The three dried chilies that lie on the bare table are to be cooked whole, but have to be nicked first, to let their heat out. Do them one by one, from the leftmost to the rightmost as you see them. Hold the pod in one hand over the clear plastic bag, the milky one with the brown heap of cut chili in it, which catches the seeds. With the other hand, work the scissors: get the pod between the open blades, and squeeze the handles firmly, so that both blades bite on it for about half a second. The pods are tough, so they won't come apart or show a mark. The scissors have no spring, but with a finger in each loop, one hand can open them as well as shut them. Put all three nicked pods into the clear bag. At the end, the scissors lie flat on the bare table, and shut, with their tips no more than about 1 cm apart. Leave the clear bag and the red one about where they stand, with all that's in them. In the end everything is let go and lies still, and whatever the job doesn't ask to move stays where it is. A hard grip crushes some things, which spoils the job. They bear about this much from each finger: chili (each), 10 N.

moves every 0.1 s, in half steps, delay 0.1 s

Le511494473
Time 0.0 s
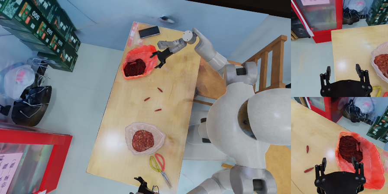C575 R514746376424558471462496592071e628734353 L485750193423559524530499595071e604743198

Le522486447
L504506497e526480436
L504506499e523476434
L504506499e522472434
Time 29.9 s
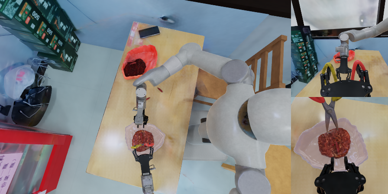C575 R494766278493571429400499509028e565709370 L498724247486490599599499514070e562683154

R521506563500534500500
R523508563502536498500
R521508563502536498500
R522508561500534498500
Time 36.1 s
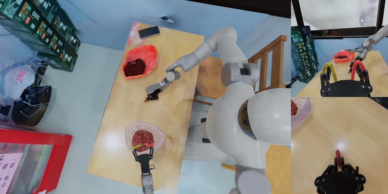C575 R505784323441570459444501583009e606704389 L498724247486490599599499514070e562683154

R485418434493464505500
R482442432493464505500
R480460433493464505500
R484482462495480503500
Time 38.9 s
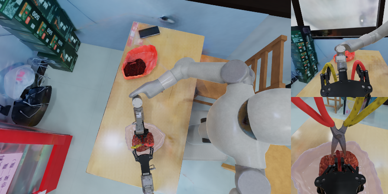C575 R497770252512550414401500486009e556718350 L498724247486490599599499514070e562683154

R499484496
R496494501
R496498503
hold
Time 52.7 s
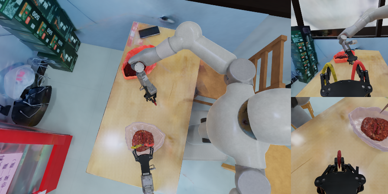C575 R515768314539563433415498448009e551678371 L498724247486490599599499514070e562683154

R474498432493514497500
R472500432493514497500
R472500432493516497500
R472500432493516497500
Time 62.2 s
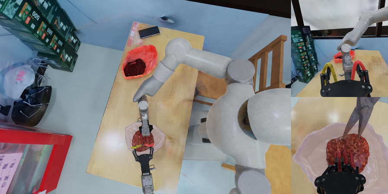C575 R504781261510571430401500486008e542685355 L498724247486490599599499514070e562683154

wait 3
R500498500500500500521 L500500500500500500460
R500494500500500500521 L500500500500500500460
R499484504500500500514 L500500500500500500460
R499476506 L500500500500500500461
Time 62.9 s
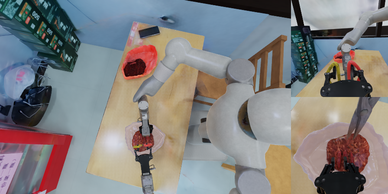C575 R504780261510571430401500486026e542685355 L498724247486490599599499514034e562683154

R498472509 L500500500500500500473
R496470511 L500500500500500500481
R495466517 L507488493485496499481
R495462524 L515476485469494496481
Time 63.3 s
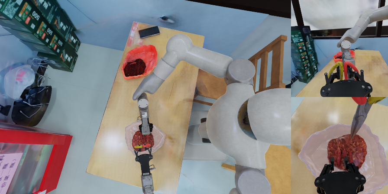C575 R504775264510571430401500486027e543681358 L498724247486493599599499514020e564682153

R493462526 L516468476465492497490
R493462528e516488529 L516474478467492496490
R494464530e518492531 L516488478466492495490
R494466532 L514498479466492495490
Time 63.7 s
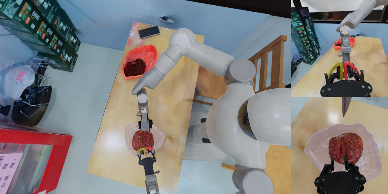C575 R503768269510571430401500486027e545678363 L502721243481519596598499520020e575673146

R494468532 L516510478466492495490
R492468532 L516516480466492495490
R493470534 L516524480466492493490
R493470534 L516530480466492493490
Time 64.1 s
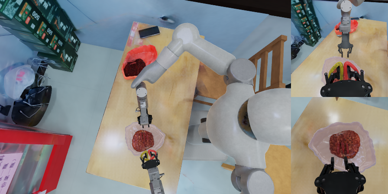C575 R502762276510571430401500486027e548675368 L505726238477545586597499526020e584670143

R495470534 L516542480466492493490
R495470534 L517550482465492491490
R496482521 L517560482467492488490
R497494507 L519564484467494490490e482508504
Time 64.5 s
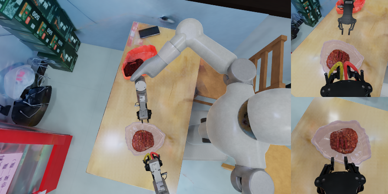C575 R501756282509571430401500486027e551672371 L508736233476568570595499533020e586669143

L513538491480496494490e490510502
L513538493482496491490
L515558485473494489490
L515546493480498492490
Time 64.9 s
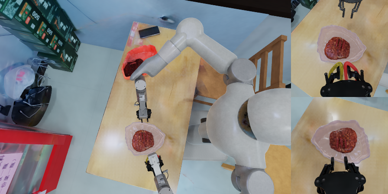C575 R500756282509571430401499486027e552672372 L511746230478581555593500537020e582670144

L515548491480496492490
L515562483473494489490
L518550490482498489490
L514550489482496489490
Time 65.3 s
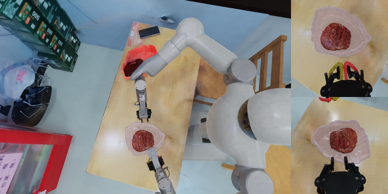C575 R501756282509571430401500486027e552672372 L514757227482590540592500540020e575670146

L515564483473492489490
L516554489480496490490
L515554491482498489490
L511566484479494488490
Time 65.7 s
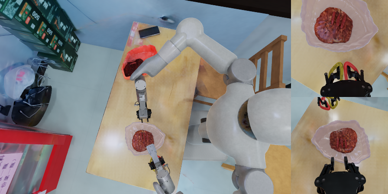C575 R501756282510571430401500486027e552672372 L516768225487596525590500544020e567672150

L516568489479496488490
L511542492487498495490
L507534496493500495490
L505536493493498495490
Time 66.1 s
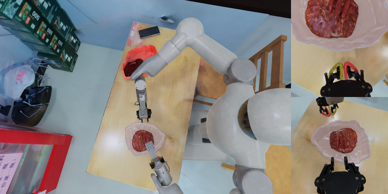C575 R501756282510571430401500486027e552672372 L518778223492599514589500546020e559675155

L507536493493498495490
L507530495495498497490
L505526495495498497490
L504520497
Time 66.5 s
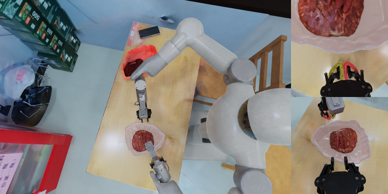C575 R501756282510571430401500486027e552672372 L519785222495599510588500547020e556678157

L504516497496500499490e484492513
L501514496e484490513
L497510496
L499510496498500498490
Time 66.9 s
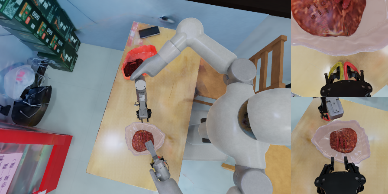C575 R501756282510571430401500486027e552672372 L519788222496600508588500547020e554678160

L502510498
L504510497498500498490
L504508497
L502504498e493492505
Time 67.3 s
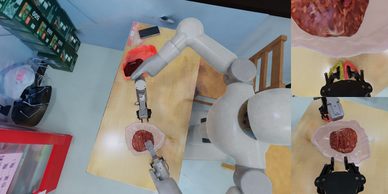C575 R501756282510571430401500486027e552672372 L519790222496600507588500547020e553678161

Le493490505
L495498497
hold
hold
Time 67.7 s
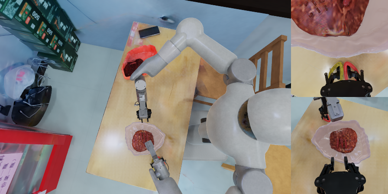C575 R501756282510571430401500486027e552672372 L519790221497600507588500547020e552677161

hold
hold
L500500498500500500514
L500500500500500500506
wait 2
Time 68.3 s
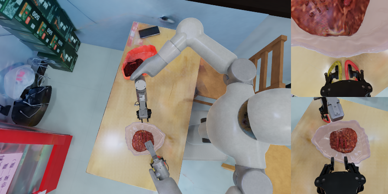C575 R501756282510571430401500486027e552672372 L519790221496600507588500547026e552677161

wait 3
L503500495
L506500489
L507500486
L508500488
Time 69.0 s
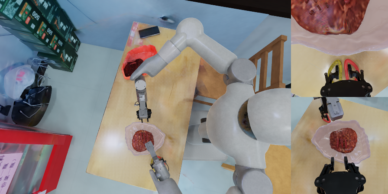C575 R501756282510571430401500486027e552672372 L520790220496600507588500547026e553677160

L507492493
L504484497
L502470500e502474498
L502460500e503468495
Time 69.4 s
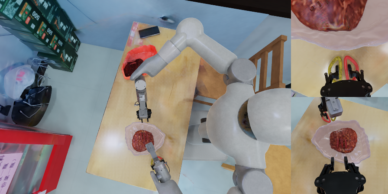C575 R501756282510571430401500486027e552672372 L521787219497600507588500548025e555675159

L498430498
L502408498
L496396503
L496396503
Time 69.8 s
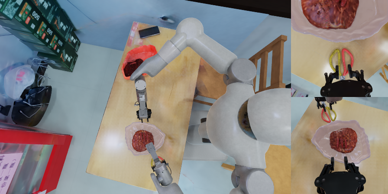C575 R501756282510571430401500486027e552672372 L521773218497600506588499547025e558667156

L495438503
L496480501e502482502
Le497490505
hold
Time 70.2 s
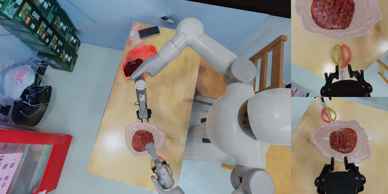C575 R501756282510571430401500486027e552672372 L520762219496600507588500548025e561662155

hold
hold
hold
hold
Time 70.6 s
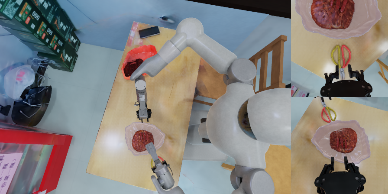C575 R501756282510571430401500486027e552672372 L521762219496600507588500548025e561662155

hold
hold
hold
hold
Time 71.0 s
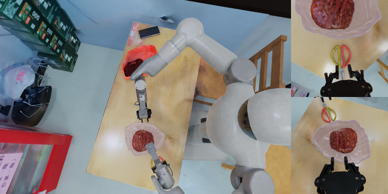C575 R501756282510571430401500486027e552672372 L521762219496600507588500547025e561662155

hold
hold
hold
hold
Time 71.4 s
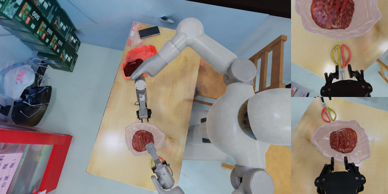C575 R501756282510571430401500486027e552672372 L521762219496600507588500547025e561662155

done
